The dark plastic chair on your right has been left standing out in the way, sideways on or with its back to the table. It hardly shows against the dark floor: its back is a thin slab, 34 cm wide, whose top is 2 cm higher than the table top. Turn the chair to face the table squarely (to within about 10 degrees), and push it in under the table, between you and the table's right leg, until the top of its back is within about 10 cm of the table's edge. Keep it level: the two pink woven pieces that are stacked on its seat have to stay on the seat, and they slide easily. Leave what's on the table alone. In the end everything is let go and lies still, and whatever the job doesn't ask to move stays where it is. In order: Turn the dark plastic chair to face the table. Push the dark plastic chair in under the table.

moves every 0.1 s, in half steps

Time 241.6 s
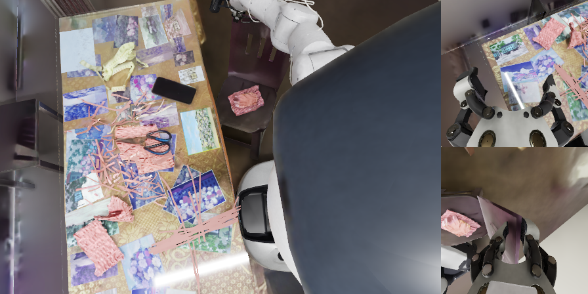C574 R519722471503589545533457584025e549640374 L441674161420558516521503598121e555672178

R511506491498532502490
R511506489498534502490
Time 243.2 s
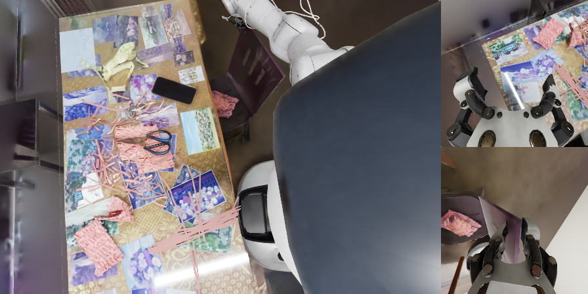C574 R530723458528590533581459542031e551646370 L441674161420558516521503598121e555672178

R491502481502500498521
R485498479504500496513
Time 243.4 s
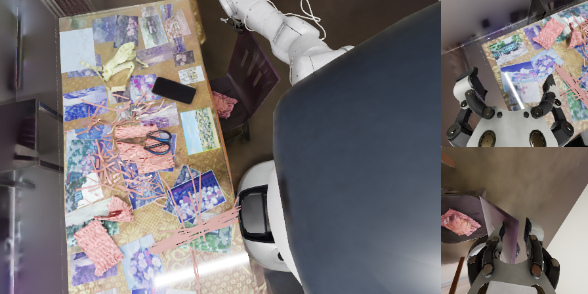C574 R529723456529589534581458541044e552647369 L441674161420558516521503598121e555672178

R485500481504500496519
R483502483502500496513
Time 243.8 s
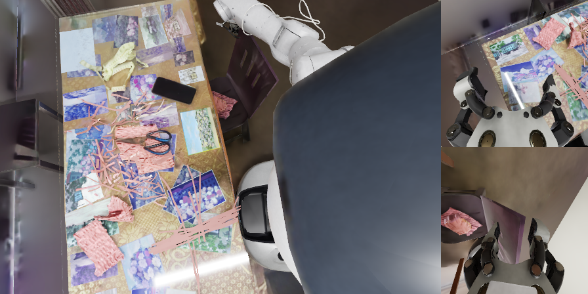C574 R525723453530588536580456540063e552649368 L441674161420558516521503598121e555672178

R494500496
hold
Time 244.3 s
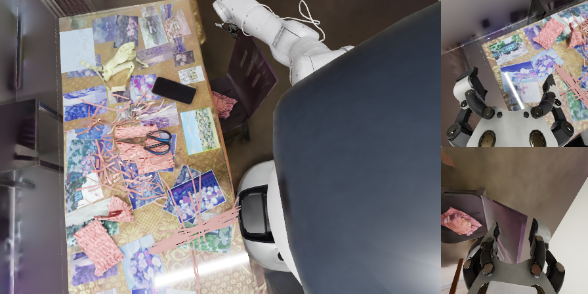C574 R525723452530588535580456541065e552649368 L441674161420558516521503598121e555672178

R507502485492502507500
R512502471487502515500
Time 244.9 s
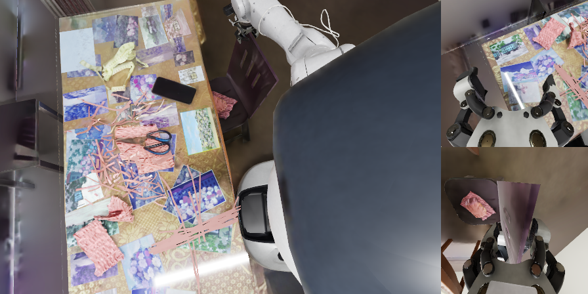C574 R529726438507599514589487545065e566652363 L441674161420558516521503598121e555672178

R534520436468506534500e559502476
R540522439470506530500
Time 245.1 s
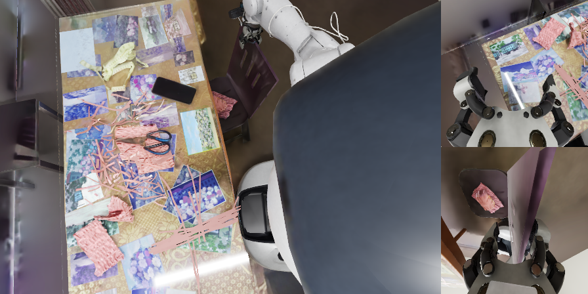C574 R531728433498600505590500545065e570652361 L441674161420558516521503598121e555672178

R536524439472508530500
R530526446476506526487
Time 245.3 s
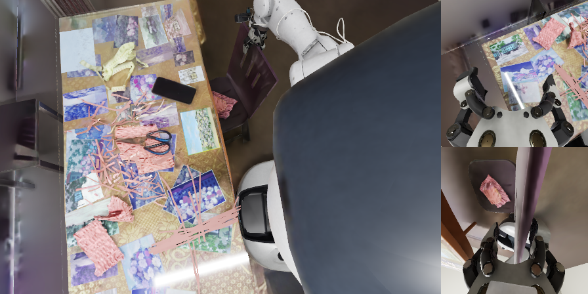C574 R535731426484598492589518542063e574654358 L441674161420558516521503598121e555672178

R527524454478506524487e532490492
R520518467483504517482e528480504
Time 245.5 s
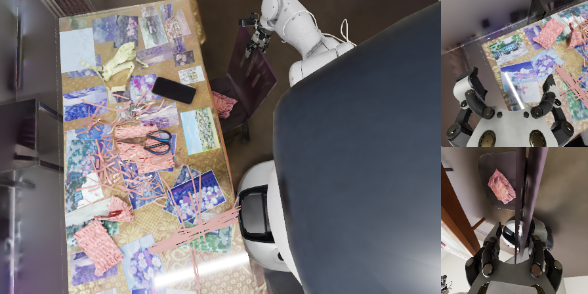C574 R536733421475596485588529538051e577653357 L441674161420558516521503598121e555672178

R527518480490502505489
R509510491496500502490
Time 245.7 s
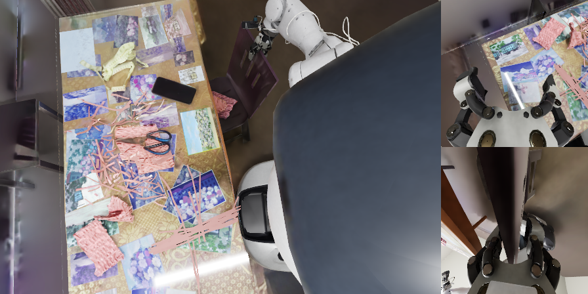C574 R538735420473595483588531537044e578653357 L441674161420558516521503598121e555672178

R504506498498500500495
R500502500500500500460e509486509
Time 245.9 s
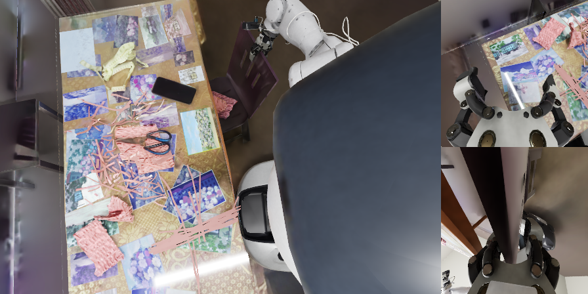C574 R538736419473595482588532536033e578652357 L441674161420558516521503598121e555672178

R498500502500500500460e509486507
R506500502500498498475
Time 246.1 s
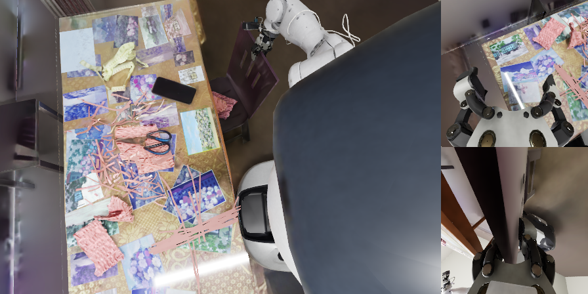C574 R539736419474595482588531537016e579651358 L441674161420558516521503598121e555672178

R498496500500500502485
R496498500500500502485
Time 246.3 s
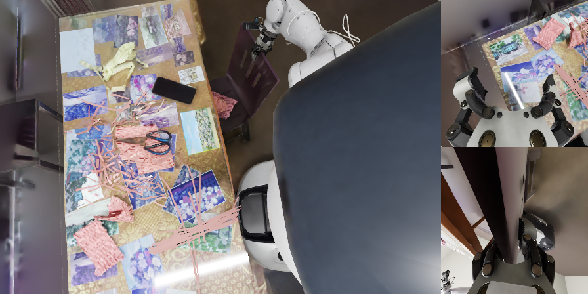C574 R539736419474595482588531537016e579651358 L441674161420558516521503598121e555672178

R496498500500500502485
R494494500
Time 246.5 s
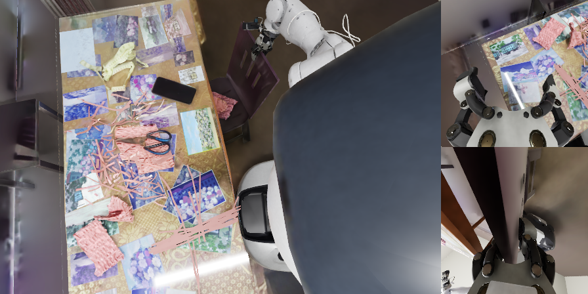C574 R539736419474595482588531537016e579651358 L441674161420558516521503598121e555672178

R496492502498500504490
R494482502
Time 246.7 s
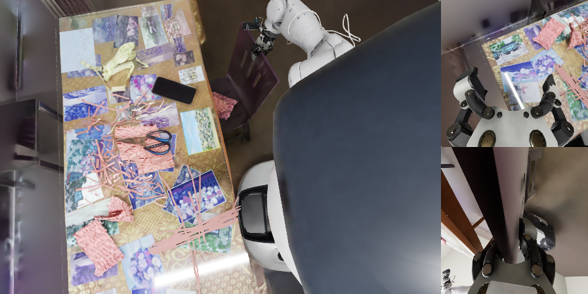C574 R539736419473595482587532537016e579651358 L441674161420558516521503598121e555672178

R494474502498500506490e519476509
R492466505500500506490e525470510
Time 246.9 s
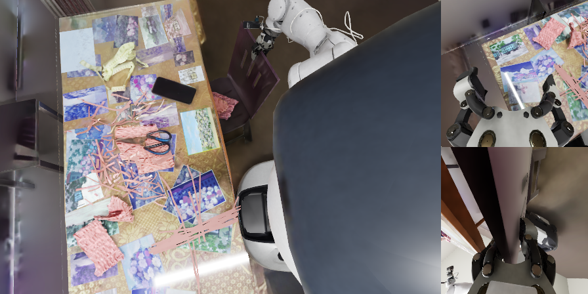C574 R539733418470593480587535535019e581649358 L441674161420558516521503598121e555672178

R499464508502498502481
R496466504502498502481
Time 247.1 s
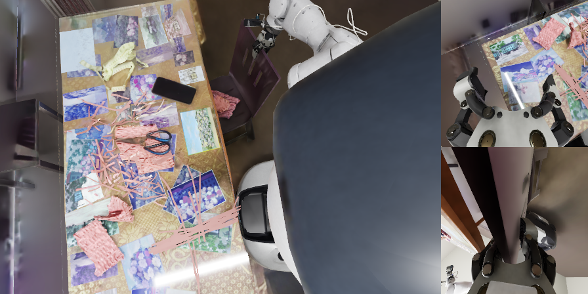C574 R540730418471594480587534536020e583647359 L441674161420558516521503598121e555672178

R492468505500500504480
R490474505e515472511
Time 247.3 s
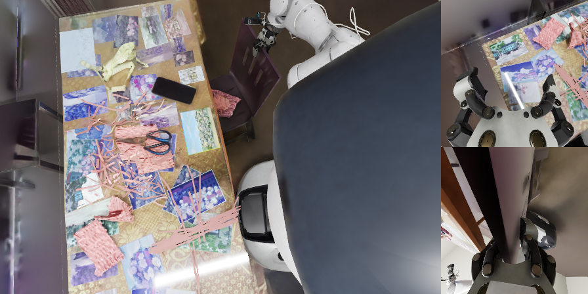C574 R539728418470593480587535535021e584646359 L441674161420558516521503598121e555672178

R490480505e515468515
R496488506
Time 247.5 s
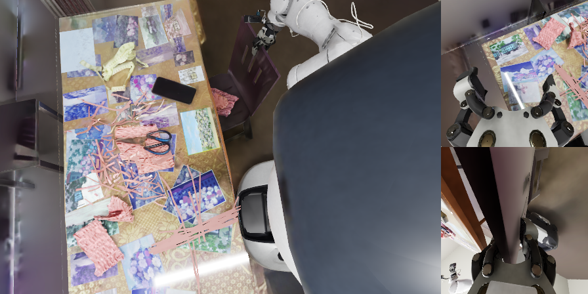C574 R538727419469593480586536535021e585643360 L441674161420558516521503598121e555672178

R500496504
R496496502
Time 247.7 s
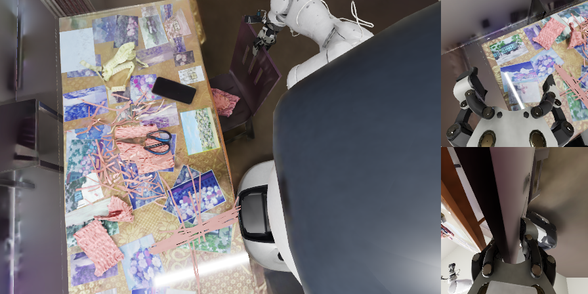C574 R539727419470593480587535536021e586643360 L441674161420558516521503598121e555672178

R492494503
R492494503
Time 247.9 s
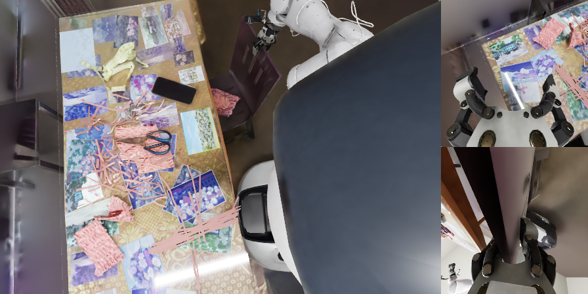C574 R539727419470593480586535536021e586642360 L441674161420558516521503598121e555672178

R494496502
R494496502
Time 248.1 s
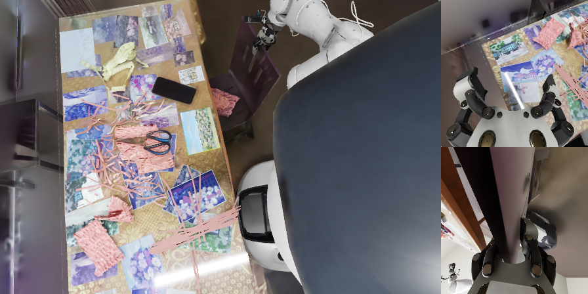C574 R539727419470593480586535536021e586642360 L441674161420558516521503598121e555672178

R496496502
hold
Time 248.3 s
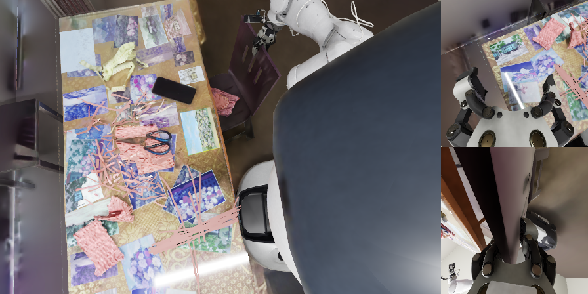C574 R539726419470593480586536536021e586642360 L441674161420558516521503598121e555672178

hold
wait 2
R495500492500504500490
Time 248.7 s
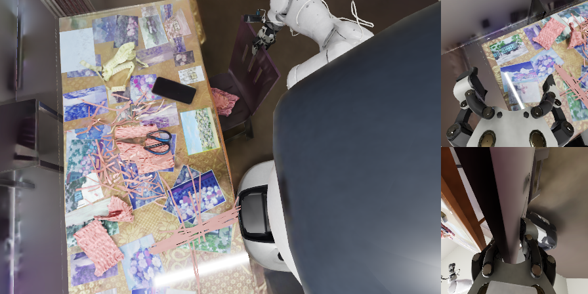C574 R538726419470593481586536535021e586642360 L441674161420558516521503598121e555672178

R489500487
R476502470500510502490
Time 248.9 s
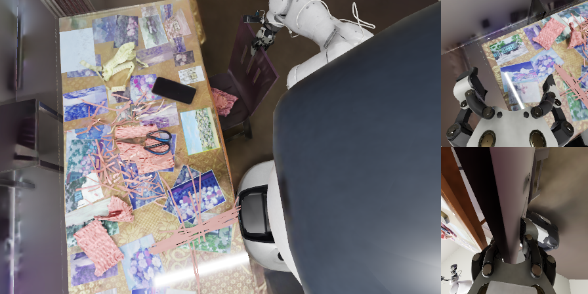C574 R536726417469593482587536533021e587643359 L441674161420558516521503598121e555672178

R467502456500516502490
R454502443500518502490e530504470
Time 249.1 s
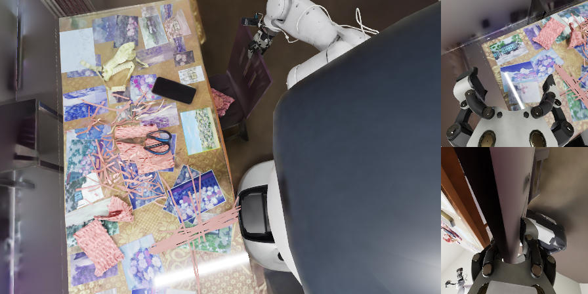C574 R532726413467593484589536526021e590644356 L441674161420558516521503598121e555672178

R444502436498520500490e524506470
R431504434498516500490
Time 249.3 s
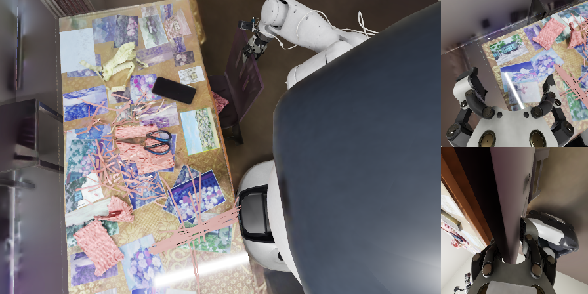C574 R526726407466593487591536519021e592645353 L441674161420558516521503598121e555672178

R423506435498512502490
R410502448500508504490
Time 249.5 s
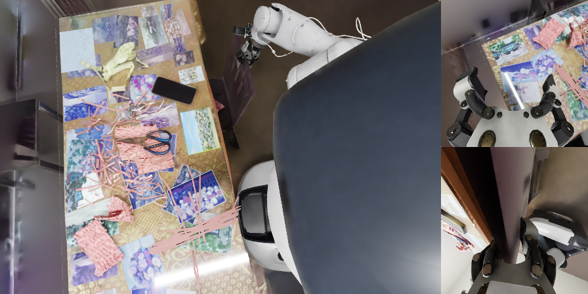C574 R519726401465593488592536514021e591648351 L441674161420558516521503598121e555672178

R405498458500504504490
R410498470
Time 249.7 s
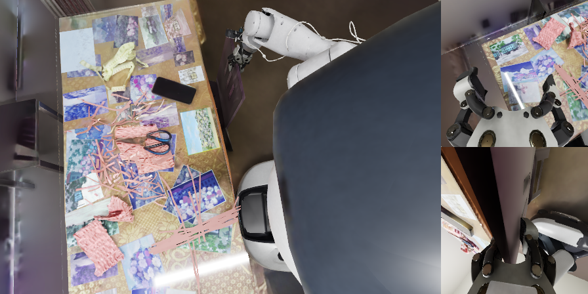C574 R512726398465593489592537512021e589650351 L441674161420558516521503598121e555672178

R414498478
R427498483
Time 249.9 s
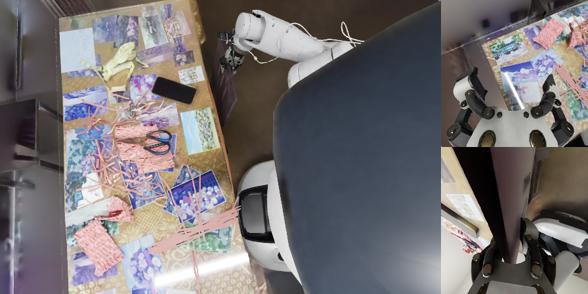C574 R502726395464593488592537512021e583652353 L441674161420558516521503598121e555672178

R437498488
R457500493500498504490
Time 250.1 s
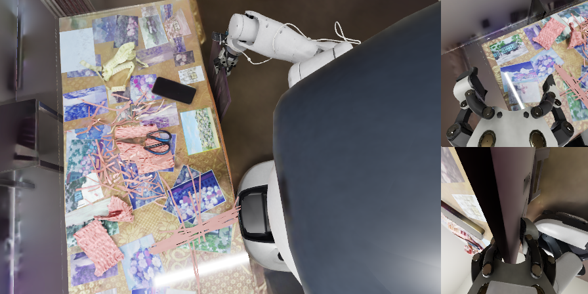C574 R497726394464592488592538512021e580654354 L441674161420558516521503598121e555672178

R472502496e483516493
R484502497
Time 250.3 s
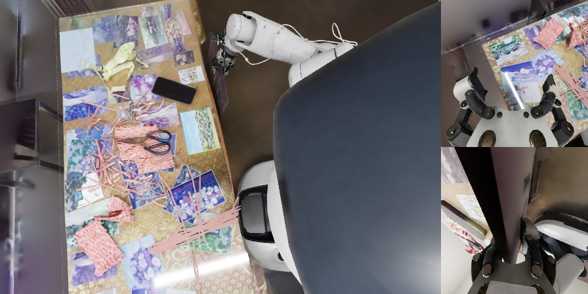C574 R495726394463592488591538513021e579655354 L441674161420558516521503598121e555672178

R494502496
R498502496
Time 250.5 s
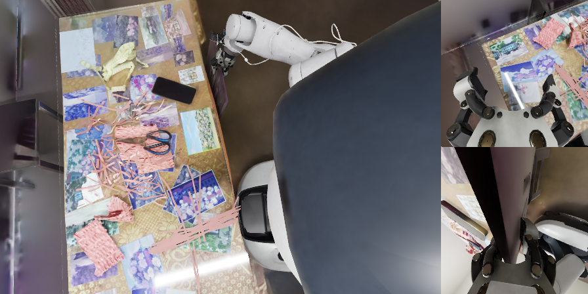C574 R494726394463592488591539513021e579655354 L441674161420558516521503598121e555672178

R498502496
hold
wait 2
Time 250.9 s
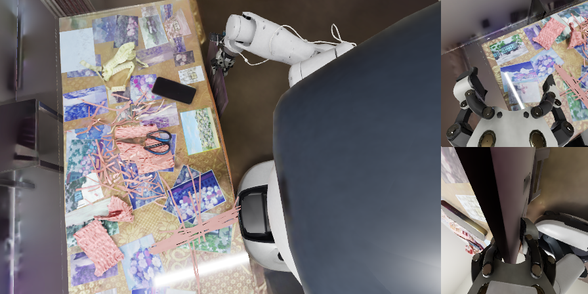C574 R494726394463592488591539513021e579655353 L441674161420558516521503598121e555672178

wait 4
R500504500
R500508500
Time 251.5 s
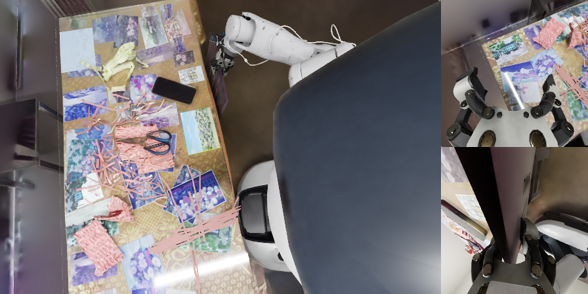C574 R494726394463592488591539513021e578655353 L441674161420558516521503598121e555672178

R500518500
R502526502
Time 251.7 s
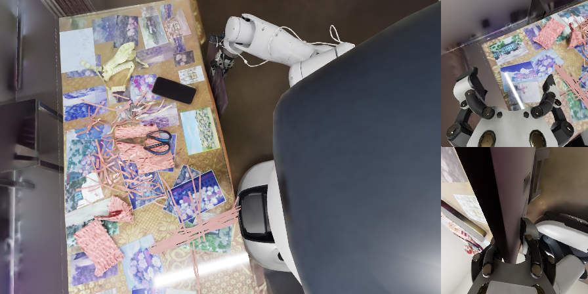C574 R494728393462592488591539513021e578656353 L441674161420558516521503598121e555672178

R502528502
R502528502
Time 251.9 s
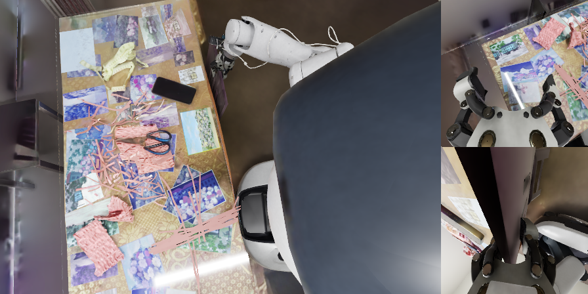C574 R494731393462592488591539513021e577657353 L441674161420558516521503598121e555672178

R502522502
R502518502
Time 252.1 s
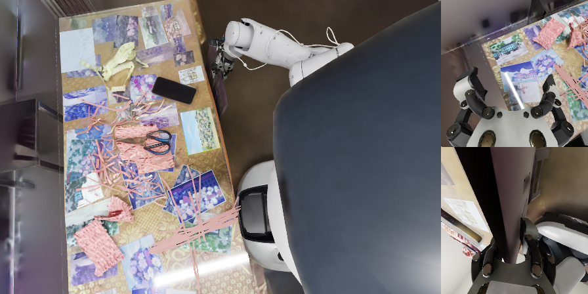C574 R494733393462592488591539513021e576657352 L441674161420558516521503598121e555672178

R502512502500502502504
R500510500
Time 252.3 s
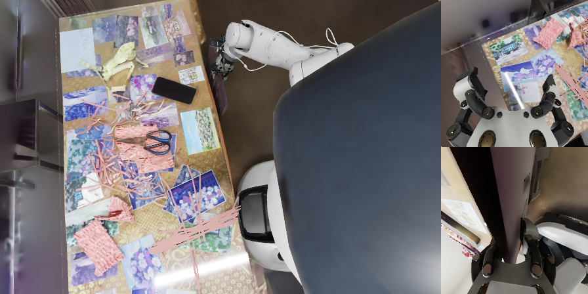C574 R494734393462592488591539513021e576658352 L441674161420558516521503598121e555672178

R500506502500500500514
R502504502
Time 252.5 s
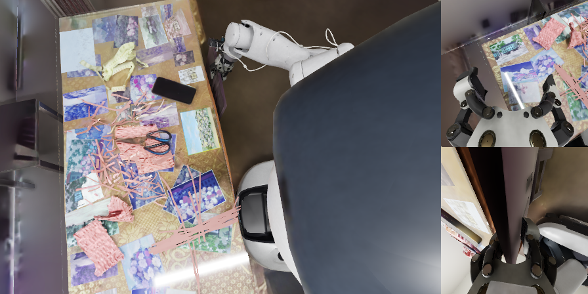C574 R493734393461591488590541514026e576658352 L441674161420558516521503598121e555672178

R508508503500502496512
R514512501500502496505
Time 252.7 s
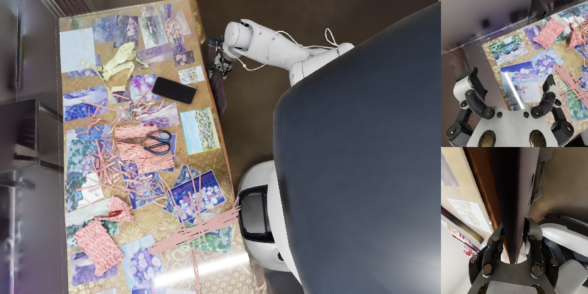C574 R492733394460591488590542514037e576658352 L441674161420558516521503598121e555672178

R516514501
R518514501500502494500
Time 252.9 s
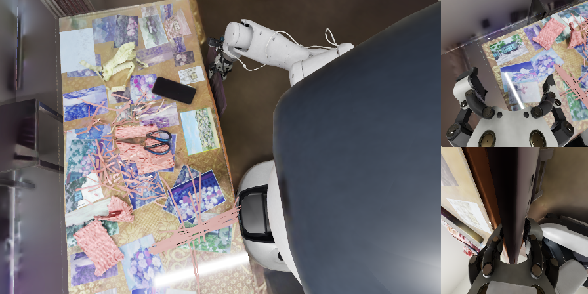C574 R492734394460591488590541514038e576658352 L441674161420558516521503598121e555672178

R514512501
R508508499
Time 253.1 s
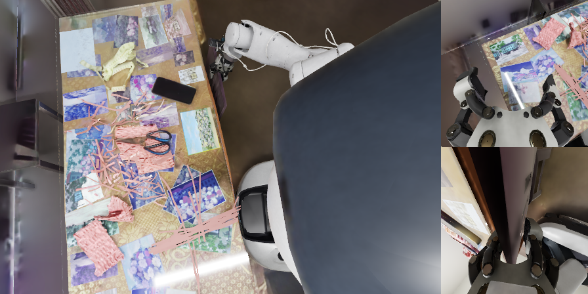C574 R493734394461591488591540513038e576658352 L441674161420558516521503598121e555672178

R508492499
R508480499
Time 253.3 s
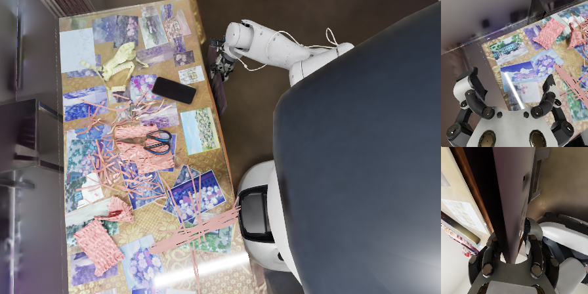C574 R494733393462592488591539513038e577657352 L441674161420558516521503598121e555672178

R508452503502500496500
R512432503502500494500
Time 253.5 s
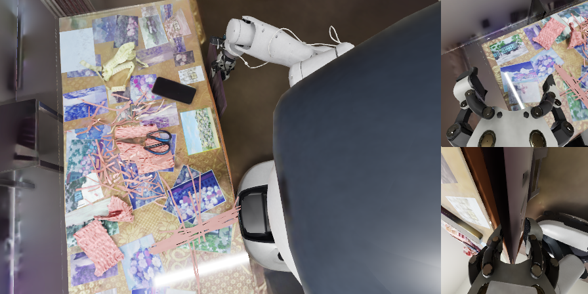C574 R496728393464593488592537512038e579656353 L441674161420558516521503598121e555672178

R513416507504500494522
R515410507503500492522
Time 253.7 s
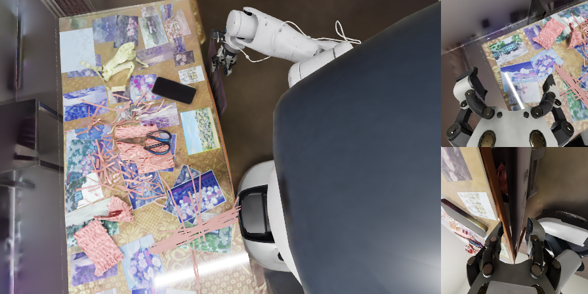C574 R497720394467594489593535512053e581652355 L441674161420558516521503598121e555672178

R515410507504498494540
R515412507504498494540e518462523
